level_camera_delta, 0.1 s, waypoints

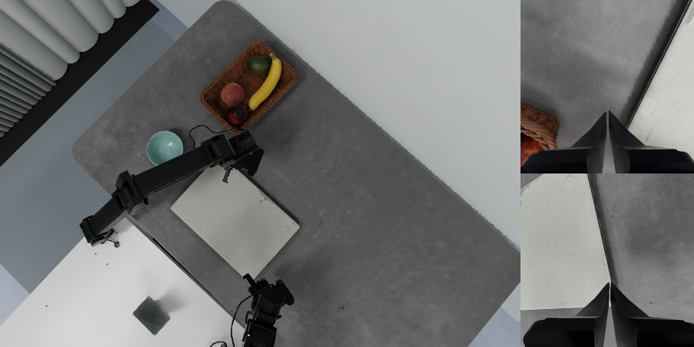R 8 1124 -195, 3 90 43, 53 35 -77, 0. L -69 1139 196, 15 98 12, -36 16 -92, 0. Camera 1199, 0 99 12, 100 0 0

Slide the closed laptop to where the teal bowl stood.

R498457496498499501540 L499452501499499502540
